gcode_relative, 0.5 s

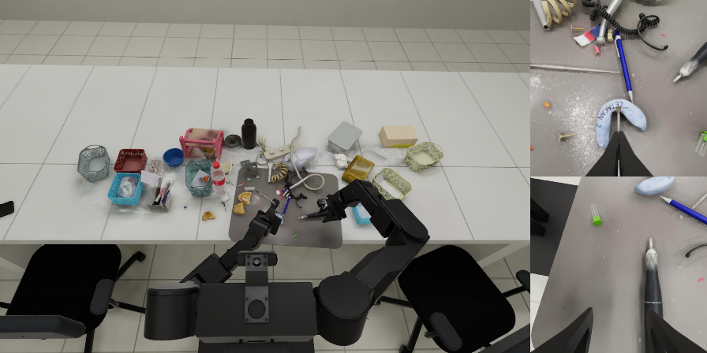R 440 -286 83, -9 50 -86, 99 17 0, 45. L 437 -73 75, 61 -36 -71, -51 -86 0, 1. Camera -140 4 1212, 57 -3 -82, -2 -100 3

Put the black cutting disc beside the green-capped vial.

T1 G91 G1 X0.0 Y0.0 Z0.0 A0.0 B0.0 C0.0 S45.7
T2 G91 G1 X-38.5 Y-10.9 Z-25.2 A0.3 B0.5 C-0.7 S0.0
